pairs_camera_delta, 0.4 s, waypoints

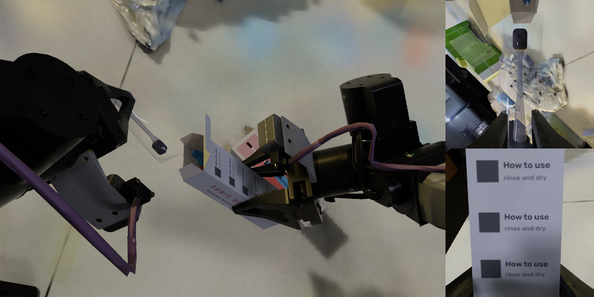R 26 51 616, -95 21 25, -2 -81 58, 49. L -103 -41 473, 37 -34 87, -79 37 48, 17. Camera 724, 7 -35 -93

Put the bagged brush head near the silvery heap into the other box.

R: grip=-2 | L: position x=+2 y=-2 z=+12 rotation rx=+4.2 ry=-3.4 rz=-3.2 grip=-15
